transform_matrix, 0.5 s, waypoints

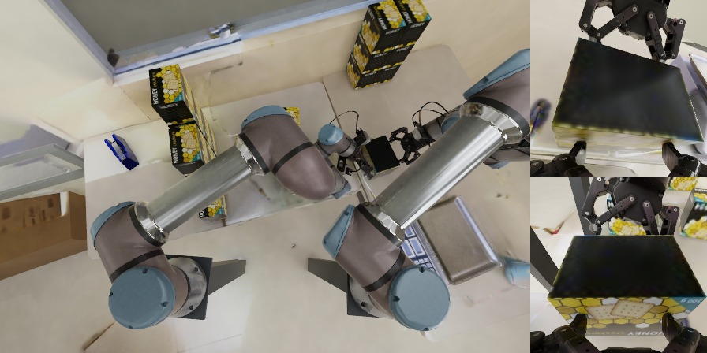R 492 -497 134, -18 59 -79, 96 28 -1, 88. L 458 -395 125, -9 -66 -75, -91 -25 34, 88. Camera 83 1 1175, 29 4 -96, -1 -100 -4
right matrix: -0.211 0.961 -0.180 0.492 0.756 0.277 0.593 -0.497 0.619 -0.011 -0.785 0.134; gripper: 0.088
left matrix: 0.411 -0.907 -0.093 0.458 -0.708 -0.253 -0.660 -0.395 0.575 0.337 -0.746 0.125; gripper: 0.088

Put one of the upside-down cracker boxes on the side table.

right matrix: -0.205 0.961 -0.184 0.500 0.748 0.276 0.604 -0.520 0.631 -0.014 -0.775 0.114
left matrix: 0.407 -0.909 -0.092 0.467 -0.704 -0.248 -0.665 -0.428 0.582 0.335 -0.741 0.109
